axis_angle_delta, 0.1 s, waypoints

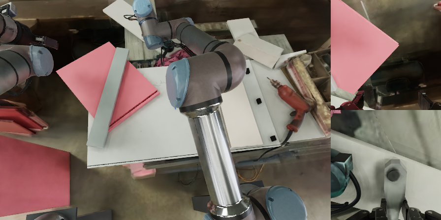R 901 -106 17, 47 -26 -84, 45 89 -2, 27. L 671 358 189, 49 -19 -85, 32 95 -2, 87. Camera 70 8 772, 42 -12 -90, -13 -99 7

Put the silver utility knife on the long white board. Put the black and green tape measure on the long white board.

right position: 0.0 0.0 -0.2; rotation: 0.09 0.07 0.99 0.7; gripper: 4.1
left rotation: -0.42 -0.90 -0.10 0.8
